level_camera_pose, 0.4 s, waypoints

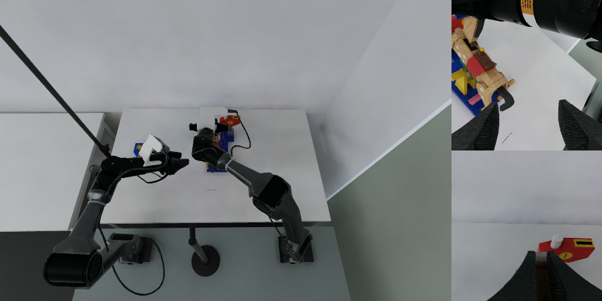R -45 730 559, 9 47 88, 100 -8 -6, 14. L -143 707 370, 79 47 40, 59 -41 -69, 53. Camera 980, 1 87 50, 100 -1 0
R489682390509547588600492494014 L464677342579547540559459431053

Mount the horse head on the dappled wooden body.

R490685390509547588600492494000
